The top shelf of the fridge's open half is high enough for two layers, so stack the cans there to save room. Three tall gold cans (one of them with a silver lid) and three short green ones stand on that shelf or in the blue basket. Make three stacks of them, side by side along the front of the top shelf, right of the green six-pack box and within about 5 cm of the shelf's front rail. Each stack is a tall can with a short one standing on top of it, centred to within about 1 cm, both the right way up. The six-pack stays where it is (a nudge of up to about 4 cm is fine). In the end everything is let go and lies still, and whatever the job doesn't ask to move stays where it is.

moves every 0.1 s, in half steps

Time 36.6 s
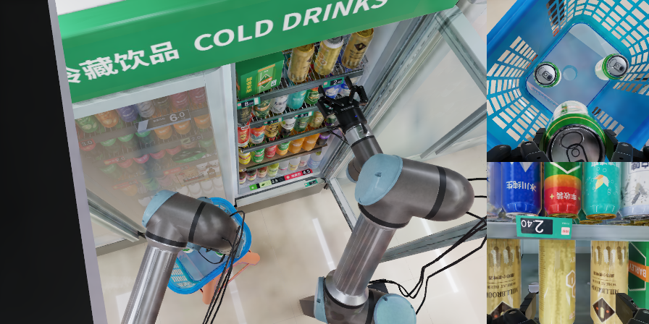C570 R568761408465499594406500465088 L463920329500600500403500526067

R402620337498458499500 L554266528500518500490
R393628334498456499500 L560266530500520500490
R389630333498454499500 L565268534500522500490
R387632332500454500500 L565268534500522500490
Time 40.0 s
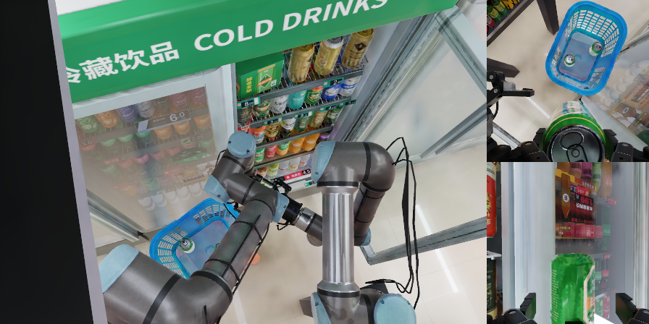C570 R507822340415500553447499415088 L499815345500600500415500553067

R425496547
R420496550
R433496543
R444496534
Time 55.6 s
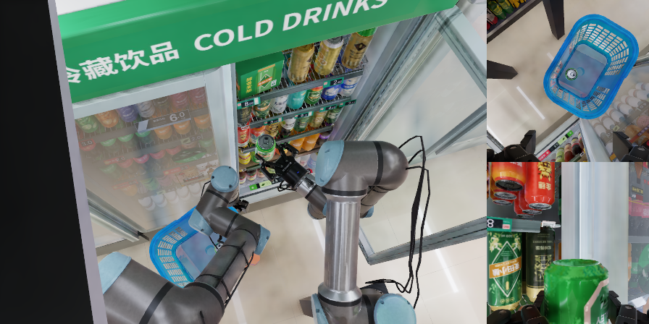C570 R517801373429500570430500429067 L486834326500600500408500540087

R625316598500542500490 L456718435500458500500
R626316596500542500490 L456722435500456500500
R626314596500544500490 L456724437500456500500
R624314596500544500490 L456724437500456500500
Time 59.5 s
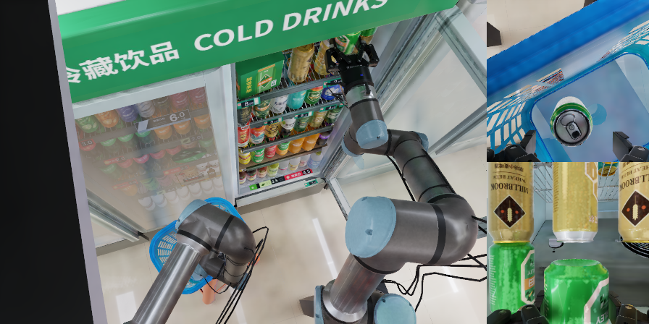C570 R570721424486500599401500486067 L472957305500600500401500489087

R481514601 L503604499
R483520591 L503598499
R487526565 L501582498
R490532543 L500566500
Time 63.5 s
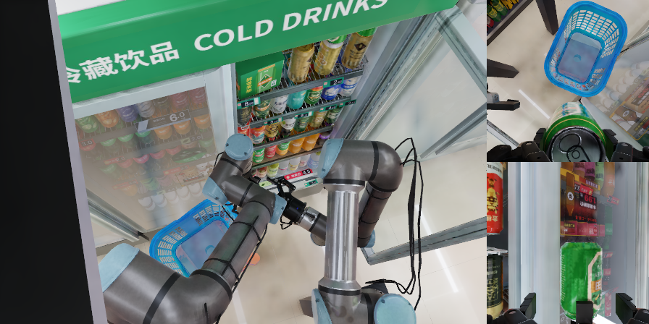C570 R511820340416500554446500416088 L497817345500600500415500553067

R484512491 L513480504
R492506493 L507486504
R495504496 L505490504
R497502497 L503492503
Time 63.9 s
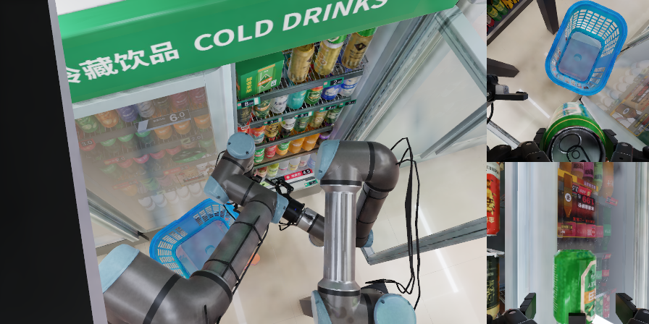C570 R509821339415500553447501415088 L498816345500600500415500553067

R499502497 L501494503
R499502497 L502496501
R499502497
R499502497
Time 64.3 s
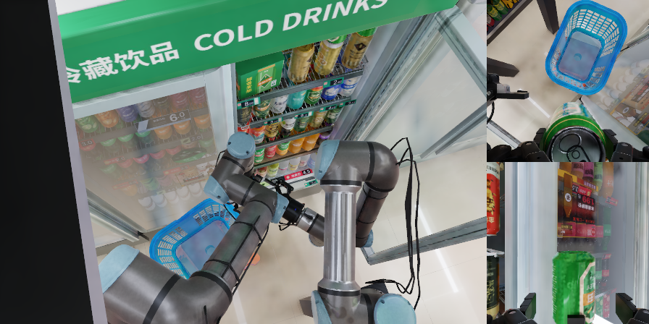C570 R509821339415500553447500415088 L499815345500600500415500553067

R499502497
R499502497
R499502497
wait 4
R490500505
R481500513
R457500528
R437498544
R428496552
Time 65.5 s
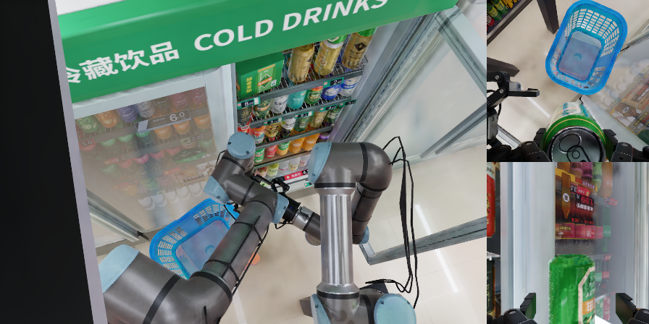C570 R505822341415500553447500415088 L499815345500600500415500553067

R423496555
R434494546
R446494537
R465494524500500500487
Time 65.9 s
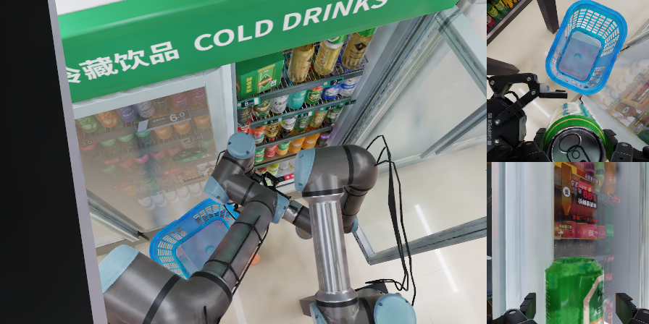C570 R497822347415500553447500415088 L499815345500600500415500553067

R480496515500500500487
R491496510500500500460
R496496505500500500460
R499496504502500501464
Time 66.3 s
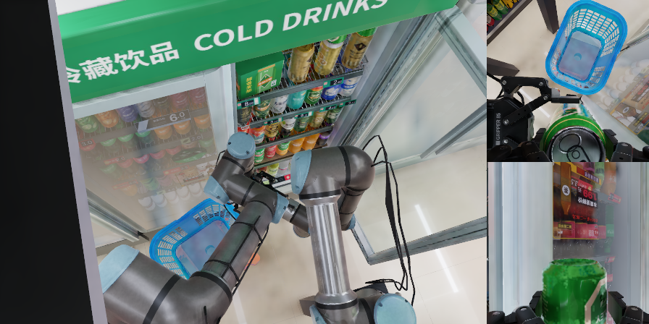C570 R495822348415501553447499415070 L499815345500600500415500553067

R501496504502500501471
R499496502502500501479 L500500500500500500515
R499496502502500501479 L500498500498500499515
R499496502502500501479 L500498500498500499515
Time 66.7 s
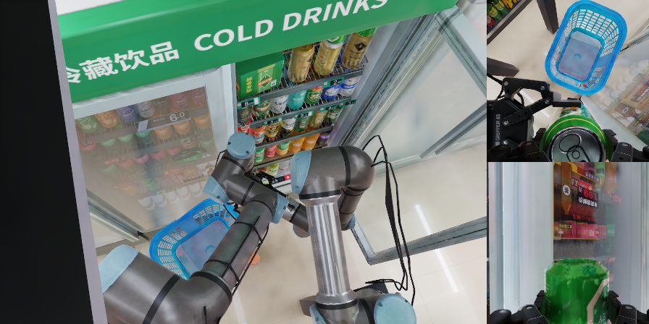C570 R495822348415501553447499415067 L498815345500600500415500553069

R499496502 L500498500498500499515
R508496513 L493498489500500500511
R515496524500502500490 L485498476
R536494556500506500490 L464494442500500500505
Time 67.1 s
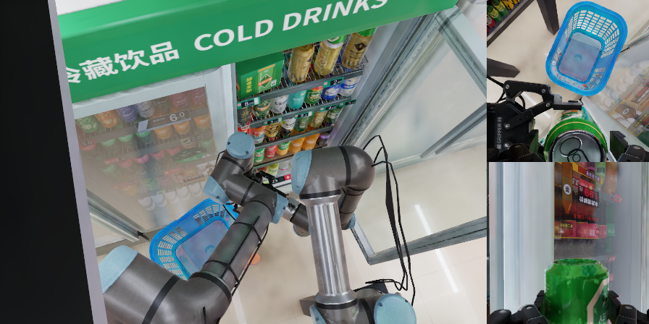C570 R495822349415500553447500415067 L498815344500600500415500553082

R556490586500510500490 L445492412500500500505
R570460605500518500490 L424498380500500500505
R580430615500524500490 L410506359500500500505
R587386613500534500490 L402518345
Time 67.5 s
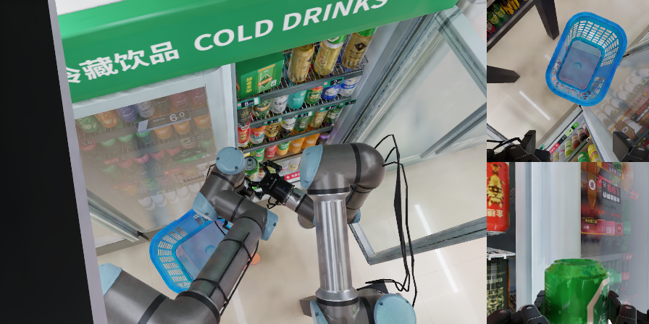C570 R501819358418500557443500418067 L491814334500600500415500553087

R590350610500540500490 L400530338
R592324604500544500490 L407534349
R593308600500546500490 L415534362
R594300598500548500490 L435528392
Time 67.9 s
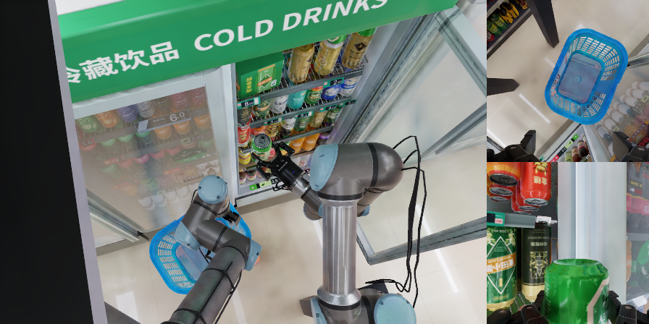C570 R513798373430500571429500430067 L479818313500600500415500553087

R594296597500548500490 L449522418
R595294595500548500490 L467516447
R595292595500548500490 L481510468
R596292593500548500490 L489506484
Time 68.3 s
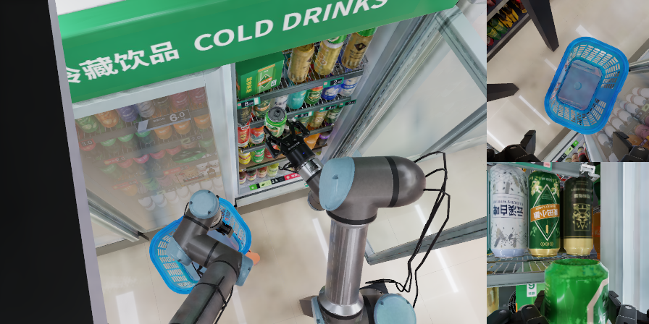C570 R524774385446501584416500446067 L474820306500600500415500553087

R594292592500548500490 L494502492
R592292591500548500490 L497502495
R592290591502548501490
R587300588502546501490
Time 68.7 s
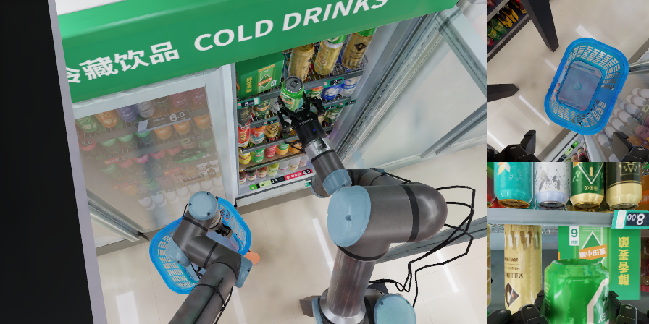C570 R534753396461501592408500461067 L474820305500600500415500553087

R582310582502544501490
R572336570500538500490
R563356559500534500490
R547390543500526500490
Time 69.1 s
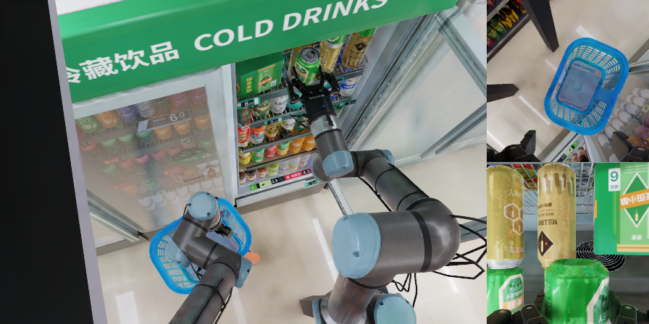C570 R544730406479500598402500479067 L473820305500600500415500553087

R536418533500518500490
R523446520500512500490
R513468511500506500490
R509480505
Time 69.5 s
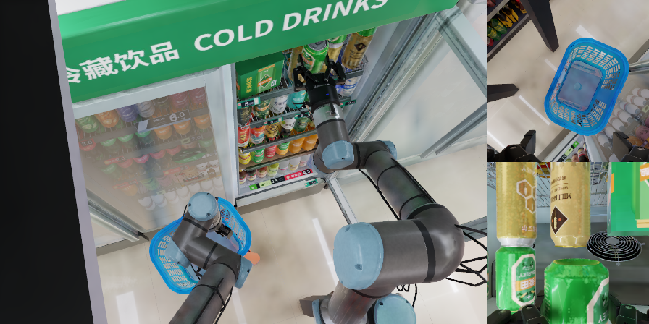C570 R547722409485501599401500485067 L473820305500600500415500553087

R504488501
R502492501
R502494501
R502496501
R502496501
R502496501
R502496501
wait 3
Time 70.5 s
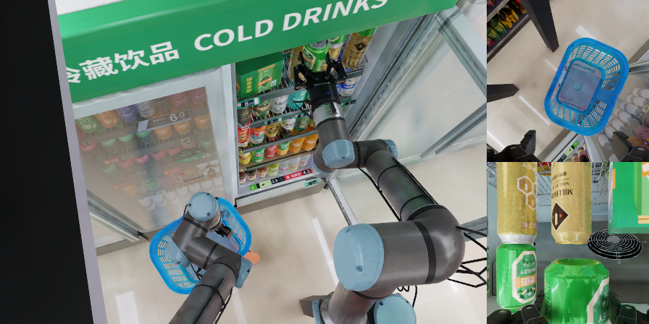C570 R547721410486501599401500486067 L473820305500600500415500553087

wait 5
R499502510
R498502520
R493502548
R488506574
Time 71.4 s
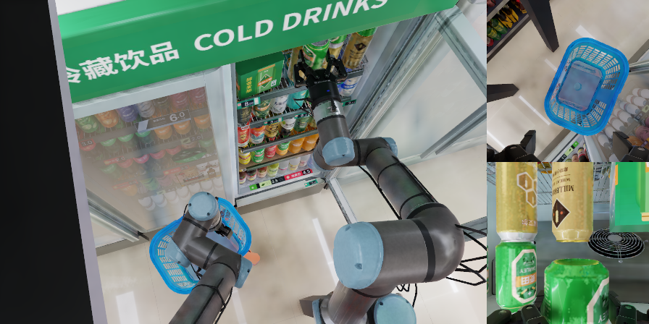C570 R548720412486500599401500486067 L473820305500600500415500553087

R485508596
R481508608
R481514601
R483520591
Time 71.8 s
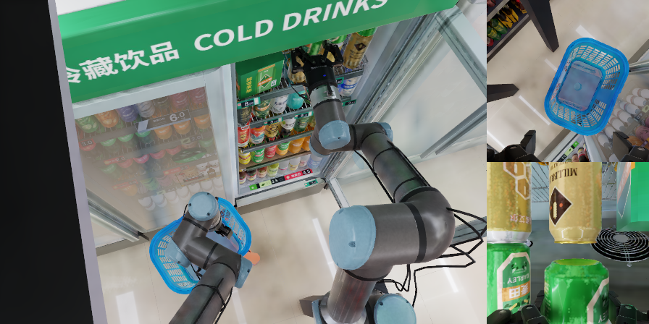C570 R546721424486500599401500486067 L473820305500600500415500553087

R487528565
R490532543
R492526525
R494520513
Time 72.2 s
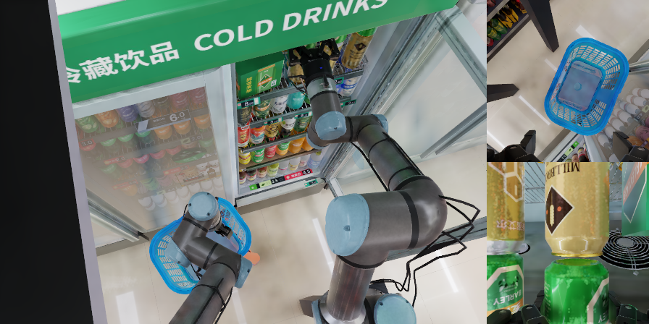C570 R545724430486500599401500486067 L473820305500600500415500553087

R496512507501500498514
R497510503501500498510
R497508501501500498510
R496506501500500500510
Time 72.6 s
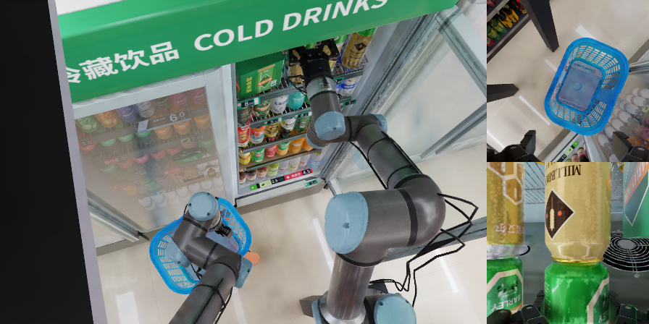C570 R545725431486500599401500486073 L473820305500600500415500553087

R498504487500500500510
R500504475
R504506436
R509502402
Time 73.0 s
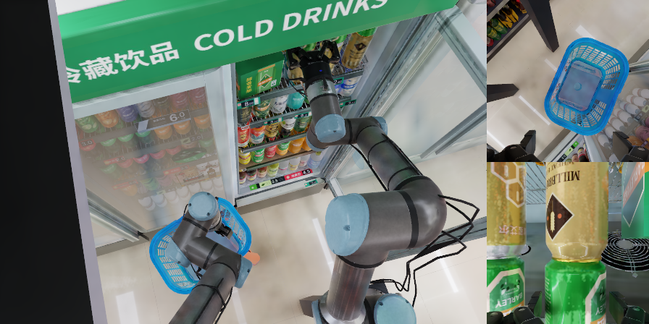C570 R545725427486500599401500486076 L473820305500600500415500553087

R529498373500500500512
R546494353500500500512
R581484356500500500512
R610474364500500500512
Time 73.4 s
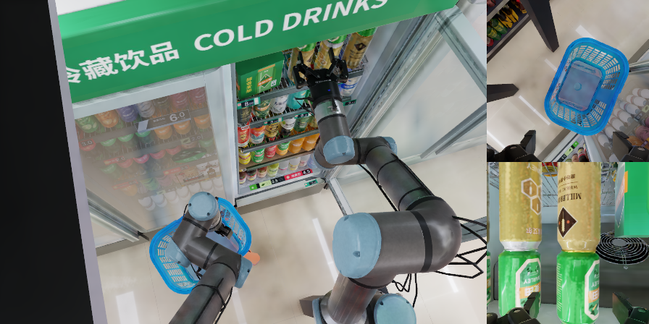C570 R551724411486500599401500486085 L473820305500600500415500553087

R631468377500500500505
R645464388
R635466404
R623470414
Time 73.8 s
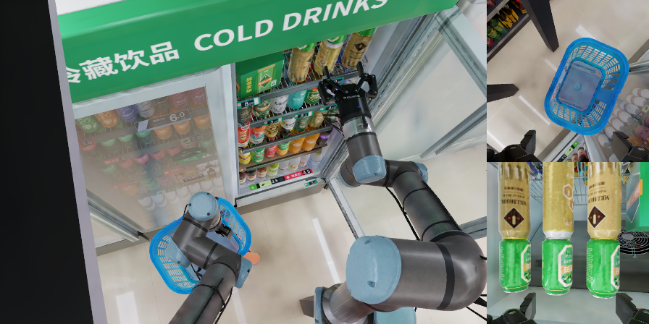C570 R568719398486499599401500486088 L473820305500600500415500553087

R595478435
R571486452
R544492468
R527498483
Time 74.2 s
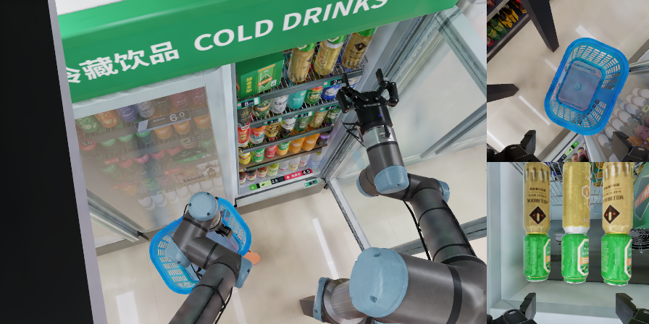C570 R577716392486499599401500486088 L473820305500600500415500553087

R513500492
R506502496
R503504499
R501504498
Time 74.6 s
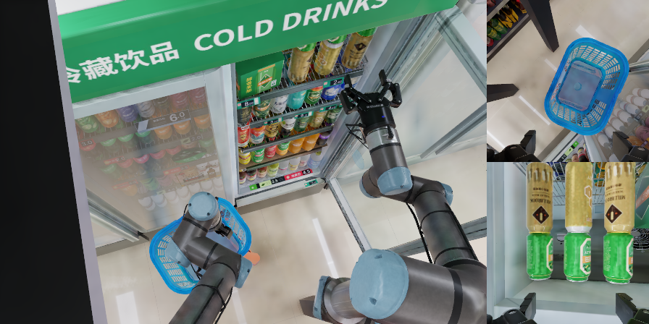C570 R579716390486499599401500486088 L473820305500600500415500553087

R500504500
hold
hold
hold
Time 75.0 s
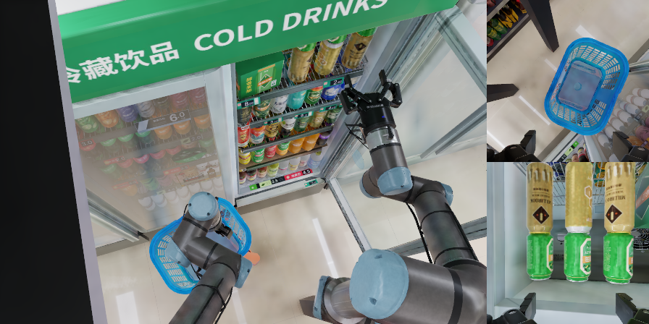C570 R579716390486500599401500486088 L473820305500600500415500553087

hold
hold
hold
hold
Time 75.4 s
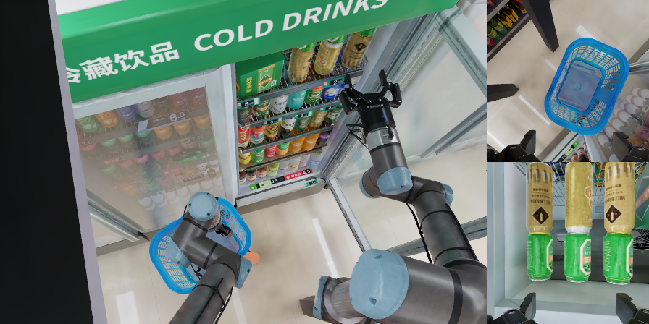C570 R579716390486500599401500486088 L473820305500600500415500553087

hold
hold
hold
hold
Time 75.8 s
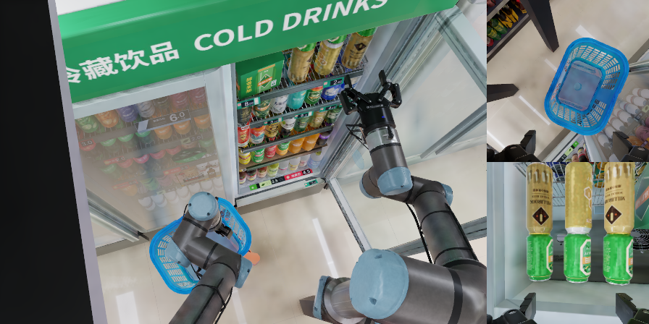C570 R579716390486500599401500486088 L473820305500600500415500553087

done
